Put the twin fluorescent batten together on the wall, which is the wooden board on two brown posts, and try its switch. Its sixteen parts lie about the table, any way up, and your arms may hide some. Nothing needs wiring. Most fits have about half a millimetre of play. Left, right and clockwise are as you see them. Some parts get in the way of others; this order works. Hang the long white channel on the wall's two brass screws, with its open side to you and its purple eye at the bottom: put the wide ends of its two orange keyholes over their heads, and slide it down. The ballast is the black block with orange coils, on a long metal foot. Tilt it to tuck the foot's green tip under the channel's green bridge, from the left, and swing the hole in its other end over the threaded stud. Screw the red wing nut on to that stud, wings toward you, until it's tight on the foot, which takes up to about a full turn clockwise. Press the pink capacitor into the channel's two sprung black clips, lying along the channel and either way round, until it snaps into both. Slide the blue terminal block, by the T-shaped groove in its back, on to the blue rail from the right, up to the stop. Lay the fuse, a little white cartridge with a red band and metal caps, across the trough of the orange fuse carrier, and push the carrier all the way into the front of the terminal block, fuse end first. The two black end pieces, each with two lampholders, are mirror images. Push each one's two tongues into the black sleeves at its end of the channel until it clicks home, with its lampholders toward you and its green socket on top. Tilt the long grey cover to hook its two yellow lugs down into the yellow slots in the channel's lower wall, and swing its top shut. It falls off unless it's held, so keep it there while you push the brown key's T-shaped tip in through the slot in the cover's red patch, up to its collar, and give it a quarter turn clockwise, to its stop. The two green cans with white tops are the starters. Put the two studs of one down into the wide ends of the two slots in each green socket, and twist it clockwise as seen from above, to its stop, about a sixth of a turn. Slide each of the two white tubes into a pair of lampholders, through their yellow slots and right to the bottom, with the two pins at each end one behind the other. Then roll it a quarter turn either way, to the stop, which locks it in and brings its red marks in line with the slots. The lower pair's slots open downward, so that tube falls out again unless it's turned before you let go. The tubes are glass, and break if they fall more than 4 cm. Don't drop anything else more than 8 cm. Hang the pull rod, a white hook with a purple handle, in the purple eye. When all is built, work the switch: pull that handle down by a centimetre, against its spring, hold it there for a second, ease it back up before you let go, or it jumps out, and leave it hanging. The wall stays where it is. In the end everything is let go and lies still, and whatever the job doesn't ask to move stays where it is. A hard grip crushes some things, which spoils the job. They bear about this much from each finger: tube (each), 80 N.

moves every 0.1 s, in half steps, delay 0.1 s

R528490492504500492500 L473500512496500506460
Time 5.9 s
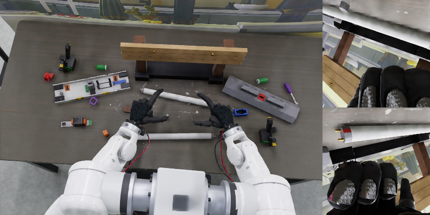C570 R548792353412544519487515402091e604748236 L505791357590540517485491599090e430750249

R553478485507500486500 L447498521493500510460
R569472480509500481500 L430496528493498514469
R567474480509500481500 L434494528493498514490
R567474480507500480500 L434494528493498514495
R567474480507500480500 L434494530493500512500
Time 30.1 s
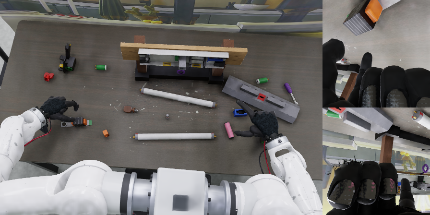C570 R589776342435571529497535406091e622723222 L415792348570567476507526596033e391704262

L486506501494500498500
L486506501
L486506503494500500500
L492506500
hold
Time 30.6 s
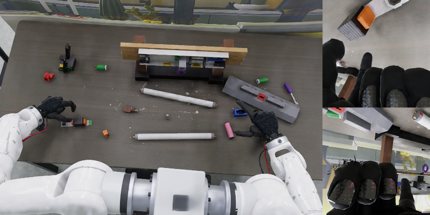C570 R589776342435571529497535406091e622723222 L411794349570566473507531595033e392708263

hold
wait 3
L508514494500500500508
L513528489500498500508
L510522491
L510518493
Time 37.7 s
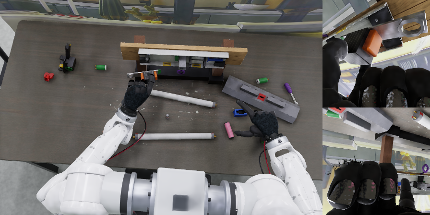C570 R589776342435571529497535406091e622723222 L496758375556535575501409542029e425750265

L521488511510500501490
L523488511512500501490
L527486508512500501490
L521488509510498501490
L516490507510500501490
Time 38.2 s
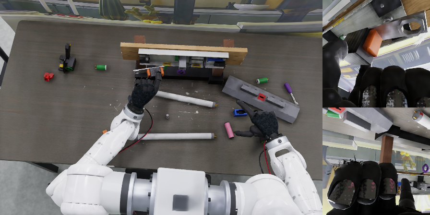C570 R589776342435571529497535406091e622723222 L501755377555530578502406534029e430752269

L514492505508500502490
L514492505508500502490
L516490505508500502490
L512492505506500502490
L508494504
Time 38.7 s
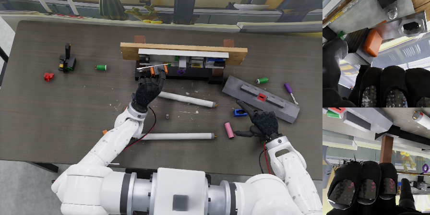C570 R589776342435571529497535406091e622723222 L504754378554526580503404529029e433753272

L504496502
L502496502
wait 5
L502500506502500498490
L505500512
L505500516502500498490
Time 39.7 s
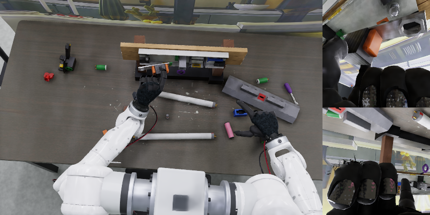C570 R589776342435571529497535406091e622723222 L505754380554524580503404527029e435754273

L503500516502500498490
L503500516502500496490
L503500516
L501500512
L498500506
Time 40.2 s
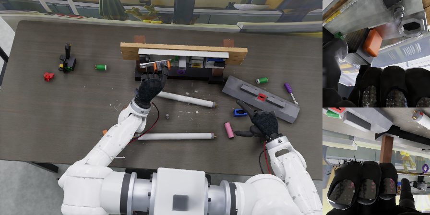C570 R589776342435571529497535406091e622723222 L506754383555522580502403525029e438754276

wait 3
L498498504
L500498506
L500500508
L500500508
L500500508502500498490
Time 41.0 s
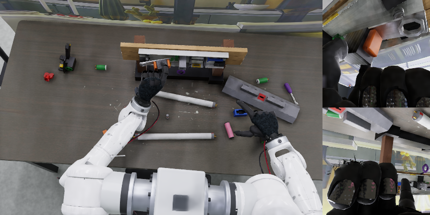C570 R589776342435571529497535406091e622723222 L506754384555522580501403526029e439754277

L502498508
L500500506
hold
hold
hold
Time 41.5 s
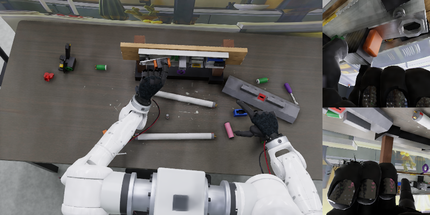C570 R589776342435571529497535406091e622723222 L507753385555521581500403525029e440755278

L504500500
L506502500
L508502500
L510502499498502500490
L510500499
L510500499
L512500499500502502490
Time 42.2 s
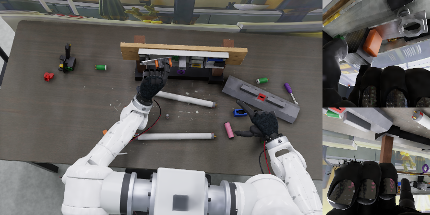C570 R589776342435571529497535406091e622723222 L508753385556521580500403525029e441755279

L512500499
L506502502
L504502500
hold
hold
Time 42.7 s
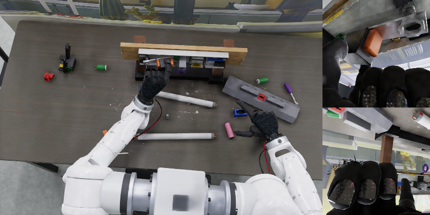C570 R589776342435571529497535406091e622723222 L510753386556521580501403525029e441755280

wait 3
L500502502500506500490
L498502504500510498490
L494502506502512500490
L492502506502512500490
L492502506500512500490
L492502506500510500490
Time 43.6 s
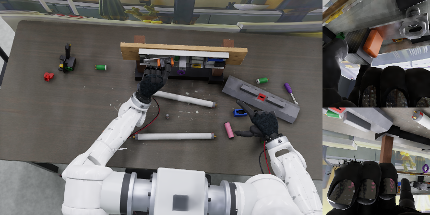C570 R589776342435571529497535406091e622723222 L510753386565520573503403524029e440754283

L492502508500510500490
L492502508500512500490
L492502508500512500490
L491502511500510500490
L489502513500510500490
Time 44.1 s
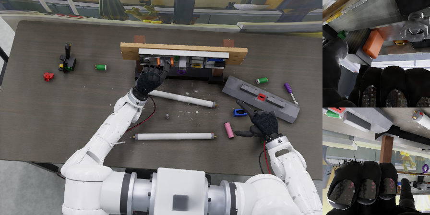C570 R589776342435571529497535406091e622723222 L509753387572519566505403523029e439752286

L489502515498510502490
L489502515
L489502513
L489502513
L489502513
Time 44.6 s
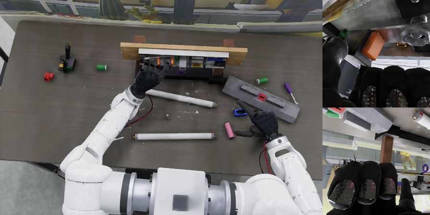C570 R589776342435571529497535406091e622723222 L510753387577520561507403523029e439751289

L489502513
L489502513
L489502513
L489502513
L494502506500506496490
L498502502500516492490
L496502504500510494490
L498498504
L496498502
L494498502
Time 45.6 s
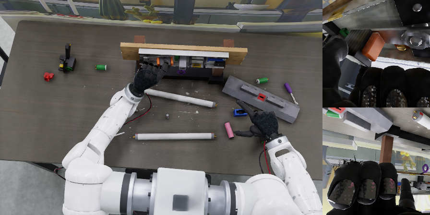C570 R589776342435571529497535406091e622723222 L509753388581517556505403522029e440750292

L492498500
L492500500
L494502502
L494504502
L494504502
L496504502
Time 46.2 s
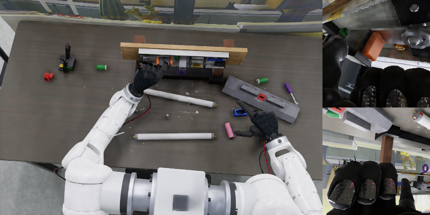C570 R589776342435571529497535406091e622723222 L509753387582517555505403522029e440750292

L498506502
L500506502
L500504502
L500504502
L500502502
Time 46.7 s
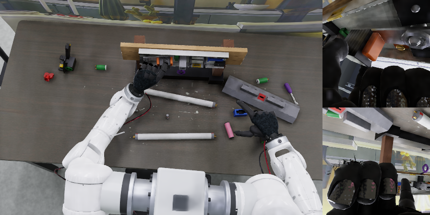C570 R589776342435571529497535406091e622723222 L509753388581516556505402522028e441750292

L502500502
L498502502
L494502500
L494502500
L494502500
L496502500
L496502500
L496502500
L496502500
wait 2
L498502504498504500490
L496502506498510500490
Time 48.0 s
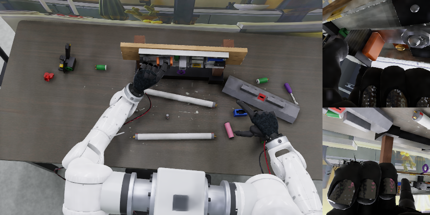C570 R589776342435571529497535406091e622723222 L509753388582517555505403522028e440750293

L496502508500512502490
L496502508500510502490
L498502506
hold
hold
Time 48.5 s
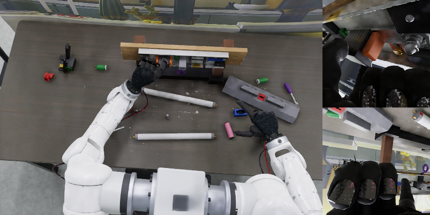C570 R589776342435571529497535406091e622723222 L508753389586517549507403522028e441749296

hold
L500502500500500500517
L500502500500500500517
L500502500500500500514
L502496500
L502496500
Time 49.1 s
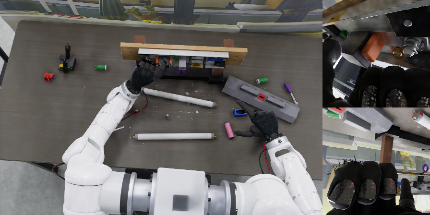C570 R589776342435571529497535406091e622723222 L508754389585518549507403523038e441749295

L502496498
L502496500
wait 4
R486494499506494494500 L483494477
R472490498511490485500 L463488454
R464486496513488483500 L450488441
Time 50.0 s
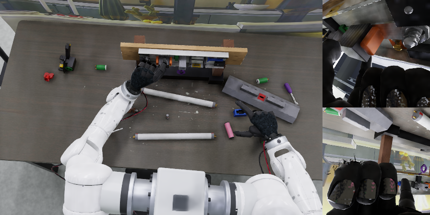C570 R587775342437572529500538407091e623723222 L506752386586517549507403522038e438749293

R476492495508492492500 L470492462
R476492497510492491500 L459498480492492496500
R468490498513490485500 L439502490486484495500
R462484496515488485500 L427506486484482495500
R462482496515486485500 L427504488484482493500
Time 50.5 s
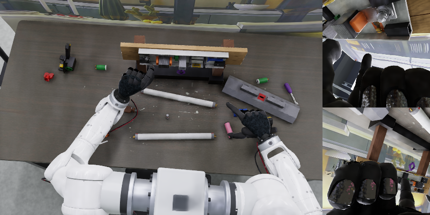C570 R579773341445577532515547413091e623722222 L492751379582518554502405530038e426748280

R462486496515486483500 L425504490484480493500
R464486498515488483500 L427506492484482493500
R464484498515488485500 L429506492484482493500
R464482498515486485500 L428506494484480493500
R466484500513488485500 L429506492484482495500e481488449
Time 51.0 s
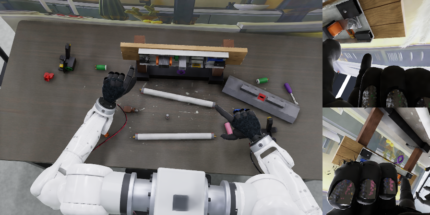C570 R571770340453580536531554422091e625722224 L476752378574521564490409541038e419746269

R468482500515488483500 L430506494482482493500
R468482500517486481500 L424508497481480491500
R472484500513488483500 L434508496484482495500
R474482502513488483500 L436512498484480495500
R474480502517486481500 L432512498482478493500
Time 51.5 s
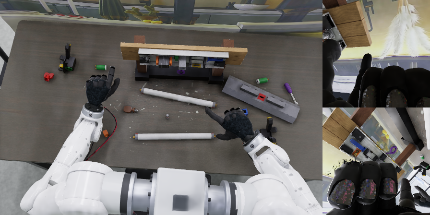C570 R564766340461582542548556433091e627721227 L459753377564527572477417551038e415742259

R478482501515488485500 L442512497484482493500
R478482501515486485500 L442514501484482493500
R474480502517484481500 L434518504479480491500
R478482503513488485500 L446514503484484495500
R478480503513488485500 L446514503486482495500
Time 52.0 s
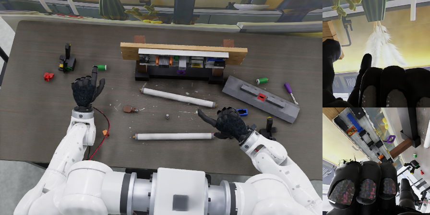C570 R558762340469582549564556448091e630720231 L443757378554534577462428558038e412739252

R478480503517486481500 L438520506481478491500
R480482501515488485500 L448516503486484493500
R482482501515488485500 L450514503486484493500
R478478503517486481500 L438520508480478493500
R482480503513490485500 L450516505484482495500
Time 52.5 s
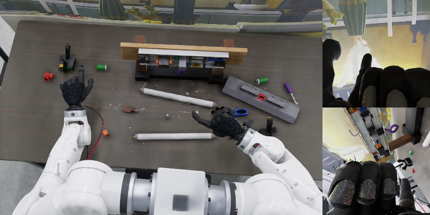C570 R554758341475579556578551463091e632718235 L429762379543543580448440561038e412738250

R482482503513488483500 L452516507486484493500
R482480503517484479500 L440524510481478491500
R486482503513488485500 L452516507486482495500
R484482503513488485500 L454514509486484493500
R480480503517486479500 L443522513481478491500
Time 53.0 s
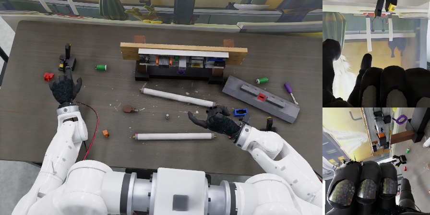C570 R549753341481574564589541479091e635716240 L416768381532553578433454559038e411737250

R484480503515488485500 L453514511486482495500
R486480503515488485500 L455514513486484493500
R484478503517484479500 L443524513481478491500
R486482503513488485500 L455514513488484495500
R488480505513488485500 L459518514486484493500
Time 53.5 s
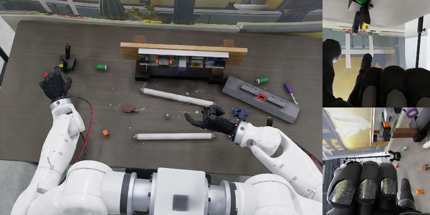C570 R546749342485568572596529493091e637714245 L404773384523562575422466553038e411738254

R488478505517484479500 L447530517479478491500
R492480504515488485500 L461518514486484495500
R494478504515488485500 L463522518488484493500
R494476506517484479500 L455538523481476491500
R496480506513490483500 L467526518486482493500
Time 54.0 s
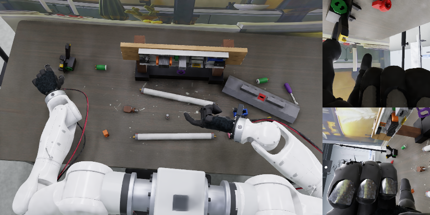C570 R544744343486561578599514507091e638712250 L393780387516571568412478543038e411739261

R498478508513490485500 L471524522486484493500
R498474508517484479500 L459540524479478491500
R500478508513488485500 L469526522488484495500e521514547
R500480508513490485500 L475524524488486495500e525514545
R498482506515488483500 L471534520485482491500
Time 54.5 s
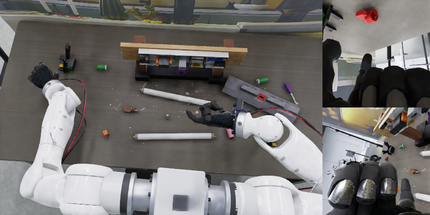C570 R544739345486552584598496519091e640709254 L385789392510580559405490530038e414740275

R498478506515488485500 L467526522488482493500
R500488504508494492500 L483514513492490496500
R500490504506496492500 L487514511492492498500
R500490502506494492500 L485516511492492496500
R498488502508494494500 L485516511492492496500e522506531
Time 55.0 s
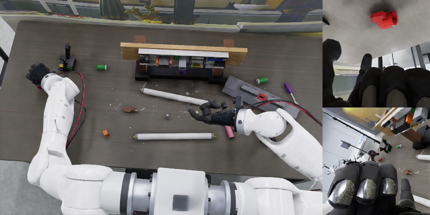C570 R544736347485547587596485524091e640709257 L379793396507585553402495521038e417741284

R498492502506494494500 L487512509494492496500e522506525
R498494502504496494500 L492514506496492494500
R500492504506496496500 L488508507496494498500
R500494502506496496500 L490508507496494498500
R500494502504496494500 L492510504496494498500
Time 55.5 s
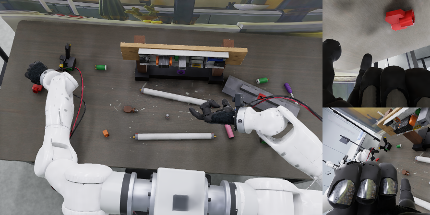C570 R544734347484543589594478527091e640709258 L376797398506587549401499515038e421741290

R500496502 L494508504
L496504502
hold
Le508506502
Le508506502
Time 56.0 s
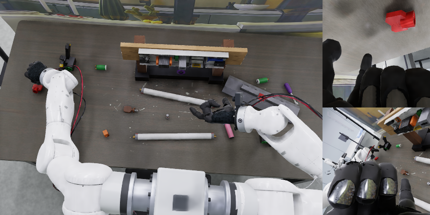C570 R544733347484542589593477528091e640709259 L375797399506588548401499514038e422741293

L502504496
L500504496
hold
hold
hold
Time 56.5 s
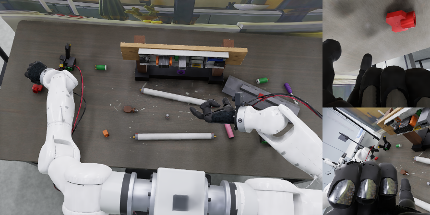C570 R544733347484543589593476528091e640709259 L376798399506588548401499513038e423741292

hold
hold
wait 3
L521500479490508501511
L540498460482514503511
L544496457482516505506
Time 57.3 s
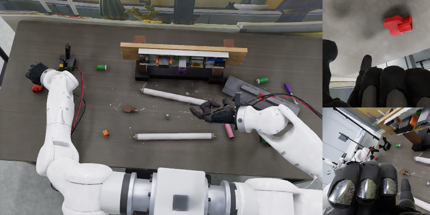C570 R544733347484543589593476528091e640709259 L379798394507591542402500517048e421741289

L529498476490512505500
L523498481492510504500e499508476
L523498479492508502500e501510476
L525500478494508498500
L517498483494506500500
